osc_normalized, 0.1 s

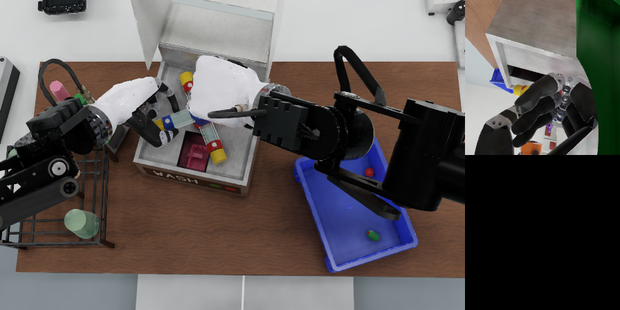R 426 39 241, -1 7 -100, 28 96 6, 35, tips -56 110 186, -63 169 204, -63 120 151, -83 124 141, -103 129 132. L 432 122 171, -13 -76 -63, 98 0 -19, 25, tips 36 114 188, 39 176 198, 43 127 147, 64 131 139, 85 135 132. Camera 159 4 976, 26 3 -96, 2 -100 -3

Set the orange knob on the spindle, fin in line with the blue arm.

[0.017, 0.034, -0.006, 0.000, 0.000, 0.000, 1.00, 0.000, 0.000, 0.000, 0.000, 0.000, 0.000, 0.000, 0.000, 0.000, 0.000, 0.000, 0.000, 0.000, 0.000, 0.000, 0.000, 0.000, 0.000, 0.000, 0.000, 0.000, 1.00, 0.000, 0.000, 0.000, 0.000, 0.000, 0.000, 0.000, 0.000, 0.000, 0.000, 0.000, 0.000, 0.000, 0.000, 0.000]
